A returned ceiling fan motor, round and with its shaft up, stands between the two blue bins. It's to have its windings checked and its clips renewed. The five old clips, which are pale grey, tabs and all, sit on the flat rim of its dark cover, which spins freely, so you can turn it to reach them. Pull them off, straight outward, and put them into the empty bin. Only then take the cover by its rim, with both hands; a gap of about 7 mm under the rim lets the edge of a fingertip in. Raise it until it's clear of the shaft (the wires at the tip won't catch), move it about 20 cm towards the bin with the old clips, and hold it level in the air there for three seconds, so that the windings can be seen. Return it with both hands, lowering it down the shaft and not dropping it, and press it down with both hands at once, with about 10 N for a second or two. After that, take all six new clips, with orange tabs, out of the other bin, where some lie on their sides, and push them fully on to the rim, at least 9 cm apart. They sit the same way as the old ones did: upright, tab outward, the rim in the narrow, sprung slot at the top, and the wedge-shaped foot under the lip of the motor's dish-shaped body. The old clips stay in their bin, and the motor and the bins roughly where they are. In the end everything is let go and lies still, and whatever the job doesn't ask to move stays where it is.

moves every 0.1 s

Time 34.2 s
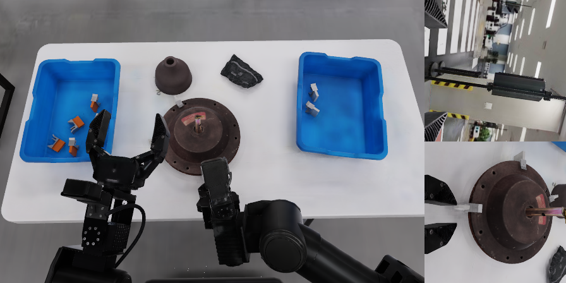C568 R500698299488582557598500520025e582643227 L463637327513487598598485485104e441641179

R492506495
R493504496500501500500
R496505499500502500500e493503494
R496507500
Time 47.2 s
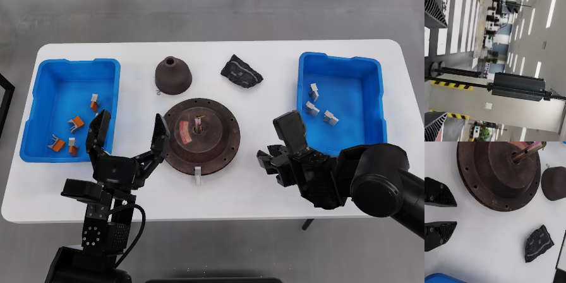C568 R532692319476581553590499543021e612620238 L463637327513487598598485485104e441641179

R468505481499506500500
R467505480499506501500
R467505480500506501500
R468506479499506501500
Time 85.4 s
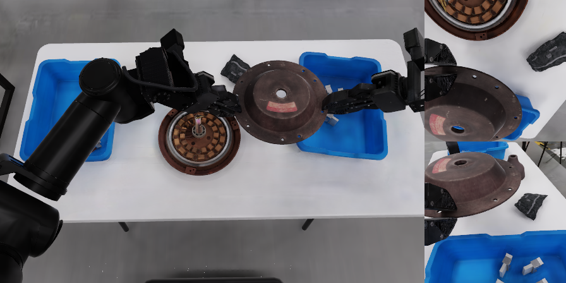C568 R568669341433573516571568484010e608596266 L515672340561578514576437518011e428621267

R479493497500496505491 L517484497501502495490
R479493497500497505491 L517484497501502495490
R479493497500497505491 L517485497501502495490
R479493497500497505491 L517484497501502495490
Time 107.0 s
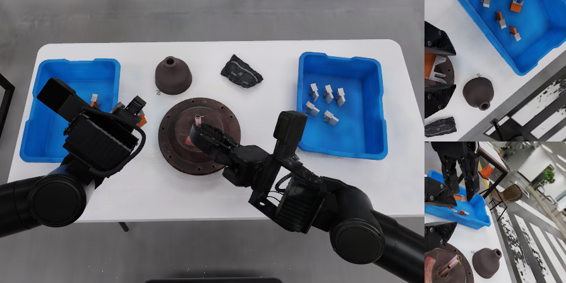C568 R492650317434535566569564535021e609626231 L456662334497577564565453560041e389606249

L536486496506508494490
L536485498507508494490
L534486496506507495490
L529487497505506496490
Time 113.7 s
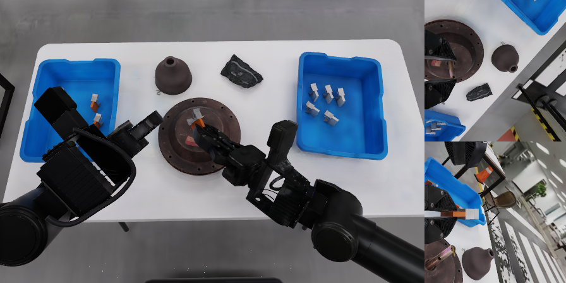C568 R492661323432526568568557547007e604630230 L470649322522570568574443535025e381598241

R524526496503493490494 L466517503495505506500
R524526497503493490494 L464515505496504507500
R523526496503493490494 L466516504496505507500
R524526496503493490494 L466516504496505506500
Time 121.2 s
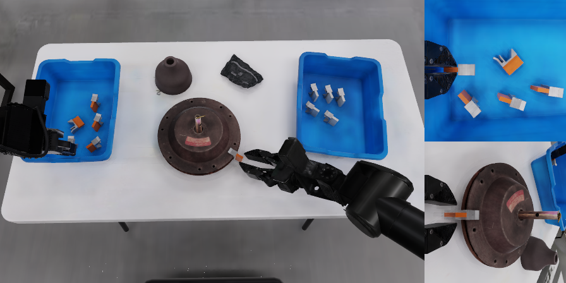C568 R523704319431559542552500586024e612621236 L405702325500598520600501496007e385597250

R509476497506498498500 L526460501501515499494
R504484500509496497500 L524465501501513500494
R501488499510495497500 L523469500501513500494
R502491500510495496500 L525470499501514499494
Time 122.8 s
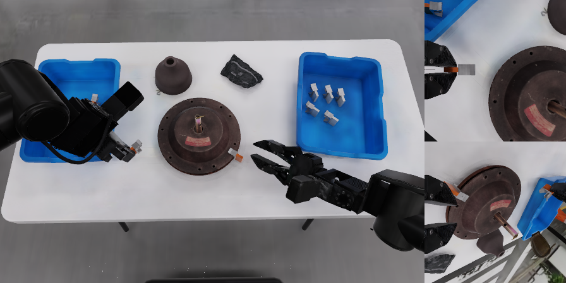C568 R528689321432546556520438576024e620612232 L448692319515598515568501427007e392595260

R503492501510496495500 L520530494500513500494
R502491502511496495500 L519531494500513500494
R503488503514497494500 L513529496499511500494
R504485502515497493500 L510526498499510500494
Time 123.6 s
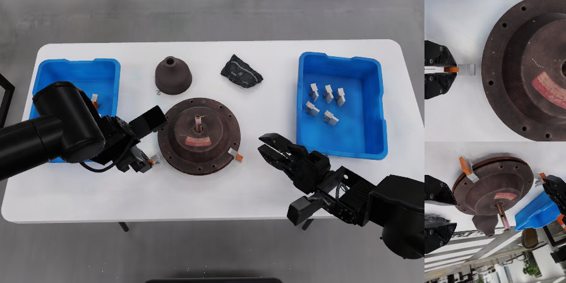C568 R531680323435536566501412548024e623609229 L456707317517598511552500414007e398600264

R504487502512499494500
R502489502510499495500
R500495500505499498500
R501496500504499498500
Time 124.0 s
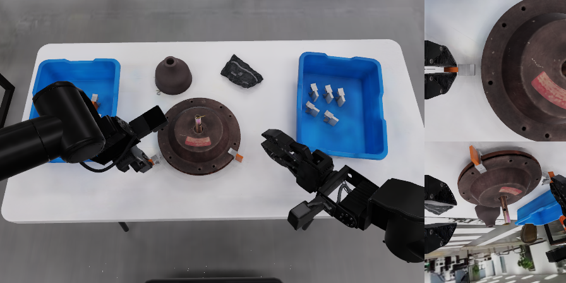C568 R532676324436532570495407537024e624608229 L456707317518598511552500414007e398600264

R502495500506499497500
R502493500507500496500
R501494500507500496500
R501494500506500497500
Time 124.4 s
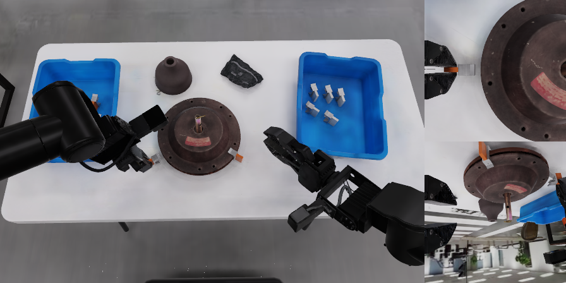C568 R534674325437528573489405528024e624607228 L456707317518598511552500414007e398600264

R501497499503500499500
hold
hold
hold
L502500500
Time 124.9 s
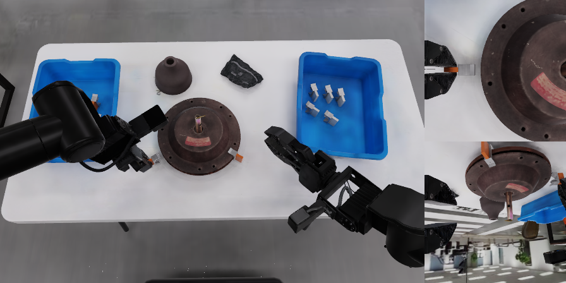C568 R534673324437527573489404526024e624607228 L456706317518598511552500415007e398600264

L505500501500498500494
L507501502
L508502502
L505502501
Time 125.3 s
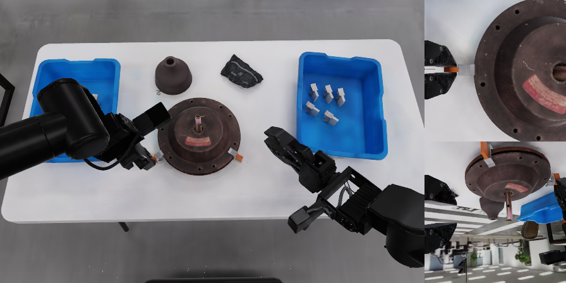C568 R534673324437527573489404526024e624607228 L458706319518598512553501415007e400600265

L505501501
L506501501
L506501502
L505500502
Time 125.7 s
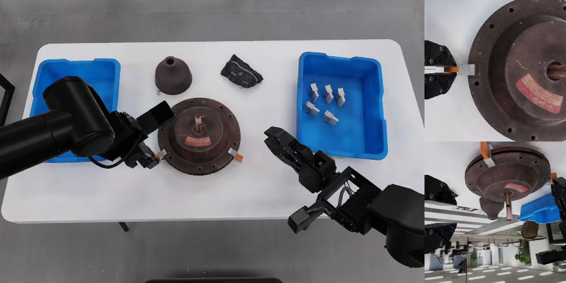C568 R534673324437527573489404526024e624607228 L460706320518598511553500415007e402601267

L505500503
L506499503
L507499503
L508499503
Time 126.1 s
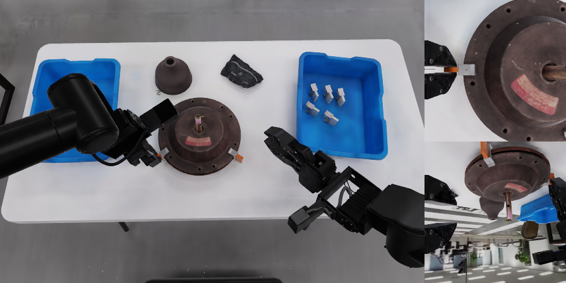C568 R534673324437527573489404526024e624607228 L462706321517598511554500416007e403601268

L505499502
L503499501
L503499501
L503499500
L503499500
L503499500
L503499500
L500500500
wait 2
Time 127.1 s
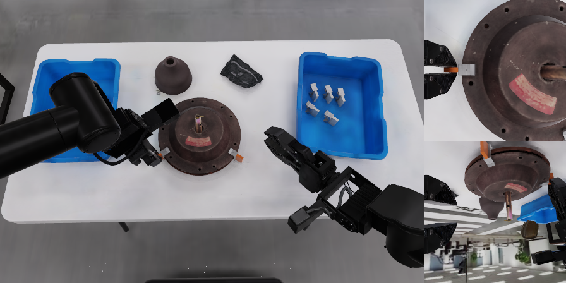C568 R534673324437527573489404526024e624607228 L462706321517598511553500415007e404601268

hold
hold
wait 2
L501500497500498500494
L502500495500496500494
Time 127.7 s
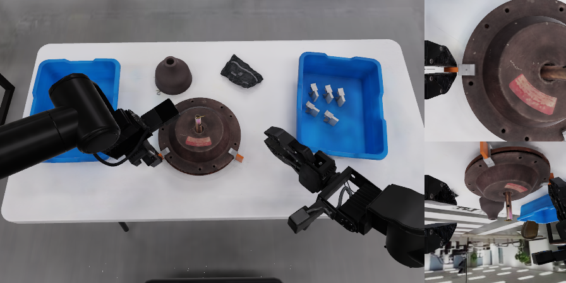C568 R534673324437527573489404526024e624607228 L462706321517598512554501416007e404601268

L507500488500490500494
L511500482500485500494
R501498501503500497500 L516501480499483500494
R502495501506500495500 L517501481499481500494
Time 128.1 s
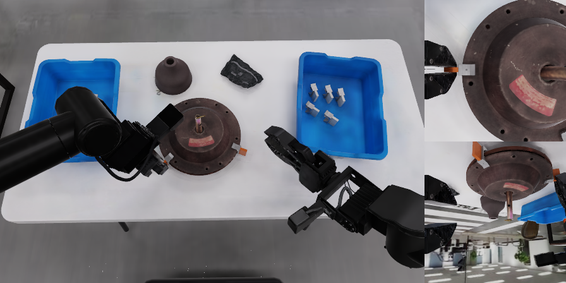C568 R534672324438526574486404523024e624607228 L467706315513598516572502431007e404608264

R503492502510500492500 L520501481499481499494
R504489502513500489500 L520502483499481499494
R504488502513500489500 L522502484499481499494
R504488502513500489500 L523502486499482499494
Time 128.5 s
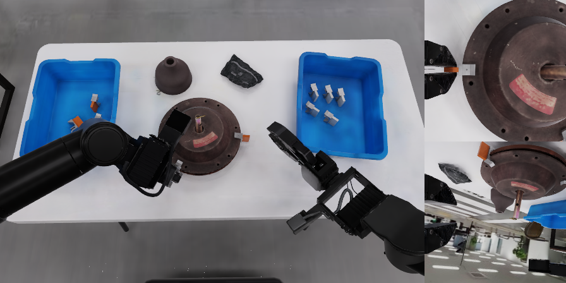C568 R535667326441521578471404504024e625607227 L475706309509598519589501455007e407617259

R505488502514501489500 L523501488500482499494e513525486
R505487502514502489500 L524501489500481500494e515525486
R505487503513503490500 L528501489499481499494
R505485503513503491500 L527501491499482499494
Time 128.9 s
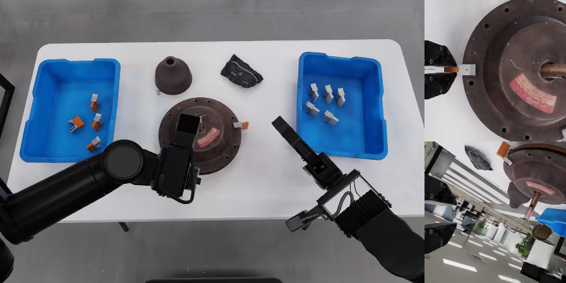C568 R538661327446513583456412485024e624608226 L485706306503598521598501482007e413626255

R506485503514504490500 L524502493499483499494
R507486504514505490500 L522502495499483499494
R507487504513506490500 L516502497500488500494
R508487504513506490500 L511502499500492500494
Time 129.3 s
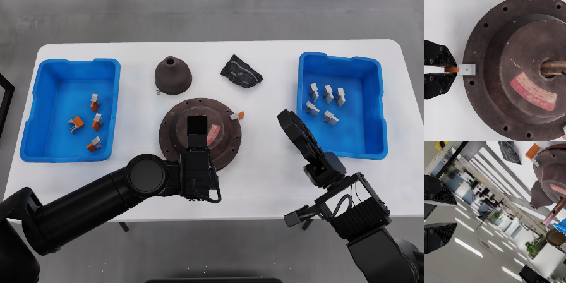C568 R540654329453502588442424470024e622611225 L493706305499598521600500503007e420631253

R508487504512507490500 L504502500499496500494e503497506
R509488505512508489500 L500501501e498493509
R508487505512507490500 L496502501
R509489505512508490500 L496502501
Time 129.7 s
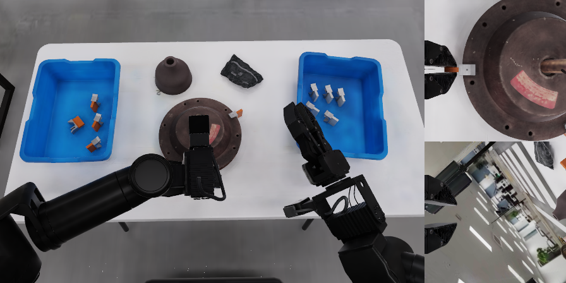C568 R543647330462491592428441464024e620615225 L495706305500598520600499505007e420630254

R509488506512509489500 L496502501500501501519
R509488506512509489500 L496502501500501501519
R509490506510508492500e492511498 L496498495500500502516e495493505
R507494505507506495500e493509497 L498494489500500501506e493493505
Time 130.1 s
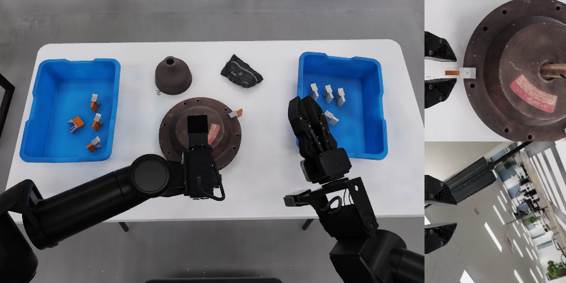C568 R546643331470482593417458465024e617619226 L494705304499598521600500506024e419629255

R505497504503503498500 L499483487500500500500
R504499503 L496476485500498500500
R502499501 L486480496500491498528
R502499501 L476489504500485497528e479492495
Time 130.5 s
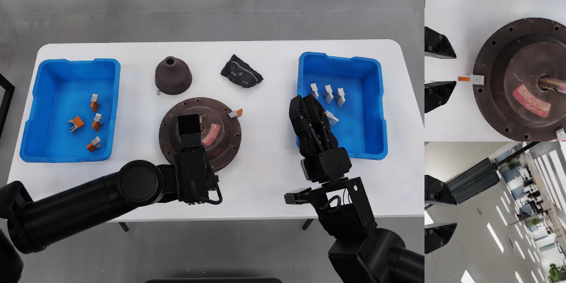C568 R546643332471481594416459465024e616620225 L489697302498598521599499516039e414627253

R502499501 L468495512501482498520e478490495
R502499501 L469496513501483498507
R501499501 L482498507500490499500
L481499506500489499500
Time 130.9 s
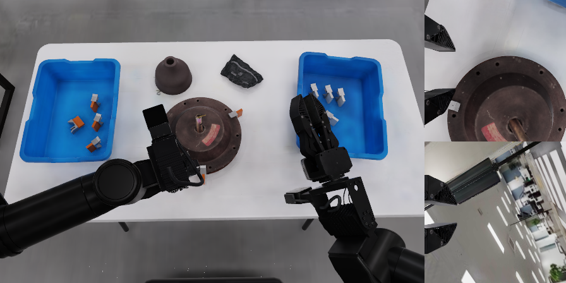C568 R547642332471480594416459465024e616620225 L479695307495597522593496536052e407624251

L474499509500484498500e486492496
L479500507500489499500e488490501
L481498508500490499500
L475497510500485498500
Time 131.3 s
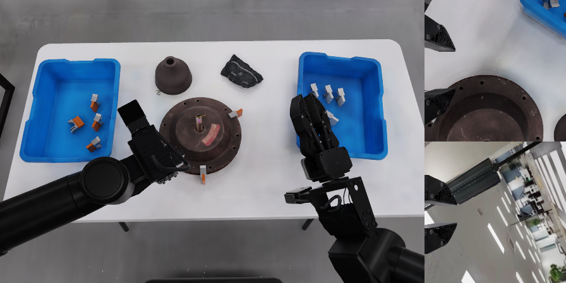C568 R547642332471480594416459465024e616620225 L469694311494598521584494554052e403622250

L479499508500489499500
L481500507500489499500
L473499511500484498500e490491499
L478500508500488499500e490488502
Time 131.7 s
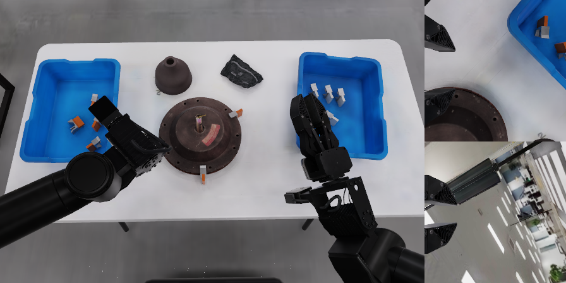C568 R547642332471480594416459465024e616620225 L460693315492598520571492570052e399620249

L478499509501489500500
L474499510500485498500
L479499508500489499500
L479500508500488499500
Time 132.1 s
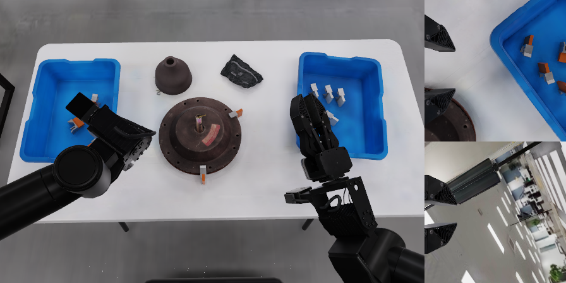C568 R547642332471480594416459465024e616620225 L451692320490598520558489581052e397617249

L473500510500484498500e494492502
L479500508500489499500e494490504
L478499510501489500500
L473500512500484498500
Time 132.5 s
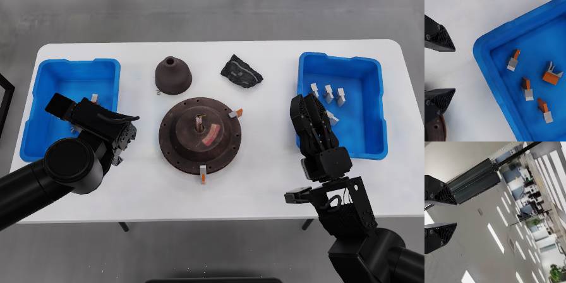C568 R547642332471480594416459465024e616620225 L442692324489598518540488591052e395615249

L479500509500488499500
L479501508500488499500
L473503510500484498500e498493504
L479502509500489499500e497491505
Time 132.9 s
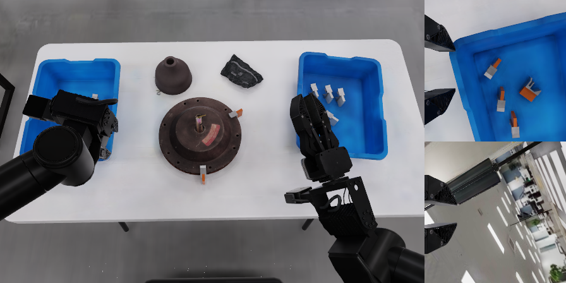C568 R547642332471480594416459465024e616620225 L433692328488598516521486597052e395614250

L478499510501489500500
L473501512501484499500
L480501509500489499500
L481504508500489498500
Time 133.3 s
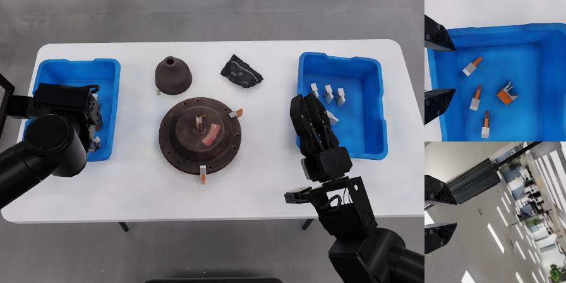C568 R547642332471480594416459465024e616620225 L424692332487598515503485599052e395613251

L474506512500484498500
L479505508500488499500e502495507
L481506509500488499500e503495508
L473506513501484499500
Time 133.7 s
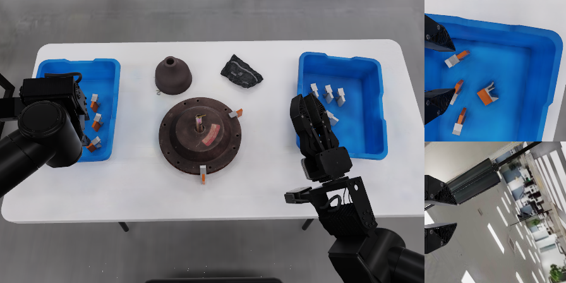C568 R547642332471480594416459465024e616620225 L414694336486598513483485597052e397612254

L480505509501489499500
L480506509500489499500
L477508511500485498500
L479505509500488499500
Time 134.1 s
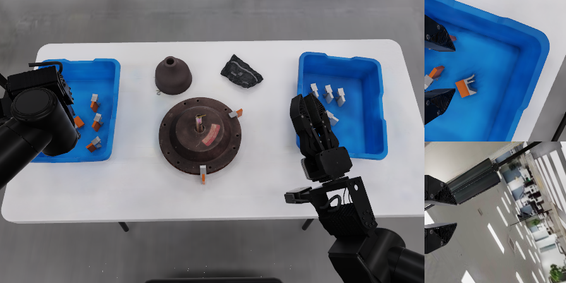C568 R547642332471480594416459465024e616620225 L406696340486598511466484593052e400613256

L484505507500491499500
L486508507501491499500
L485507507501491499500
L488506505500493499500
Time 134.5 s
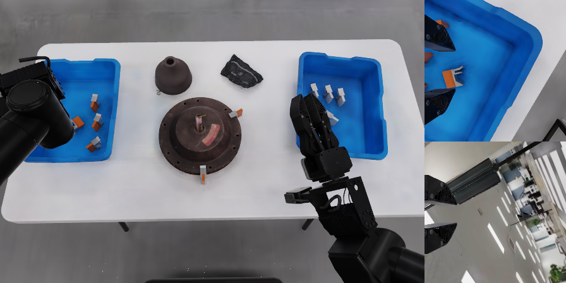C568 R547642332471480594416459465024e616620225 L399698343485598510453484587052e403614259

L492504504500496499500
L496505502
L498507502500499499500
L499508501
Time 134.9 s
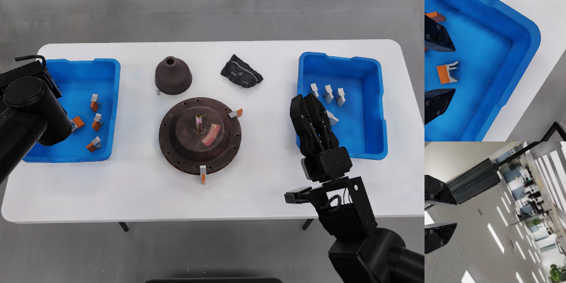C568 R547642332471480594416459465024e616620225 L397700344486599510450484585052e405614260

L498508501500499500500
L498508501
L499508501499499500500
L499504500
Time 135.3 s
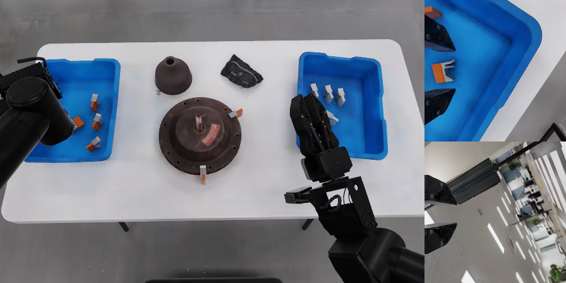C568 R547642332471480594416459465025e616620225 L396703345485598509449484584052e407615261

hold
hold
hold
L501507500
L500512501500500499500
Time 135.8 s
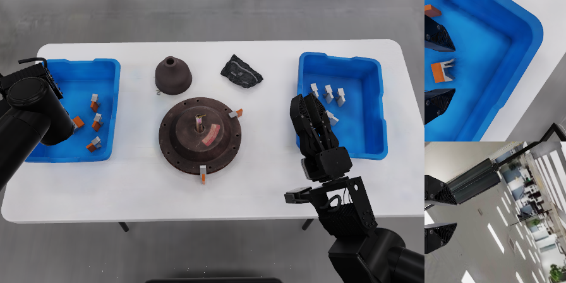C568 R547642332471480594416459465025e616620225 L396704345486599509449484584052e408615262

L500517501
L499518501500498500500
L499518500
L499516500
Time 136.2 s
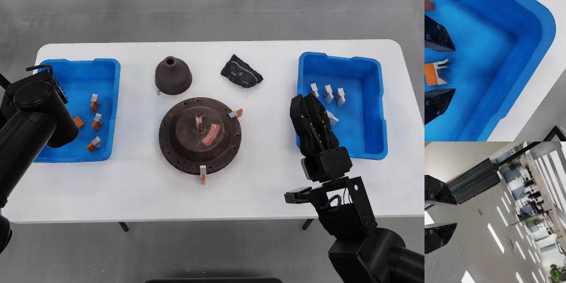C568 R547642332471480594416459465025e616620225 L396711346486599509448484584052e412617264

L497511500
L499508501
L500504501500500500460
L501502500500500500460
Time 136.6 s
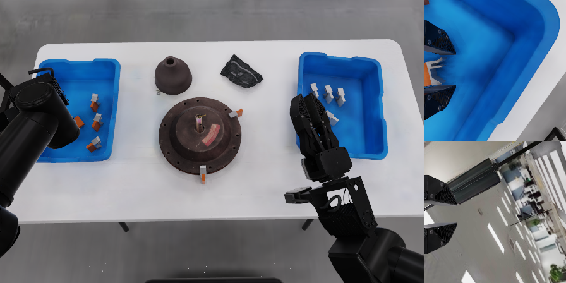C568 R547642332471480594416459465025e616620225 L395714346486599509447484583041e415617265

L500501500500500500460
L501501499500500500462
L501501499500500500462
L501502499500500500462
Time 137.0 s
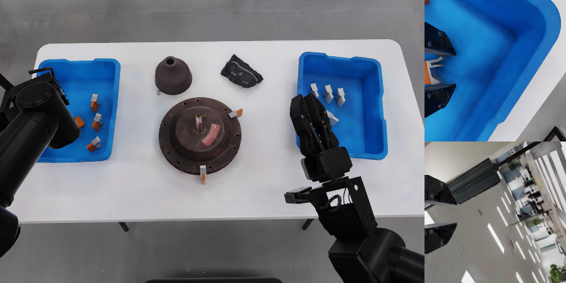C568 R547642332471480594416459465025e616621225 L395714346485598510447484583039e414617265

R490500499 L500494499
R479500497 L501487499500501499490
R470500496 L505478501503504498490
R466501495 L509475501505506497490
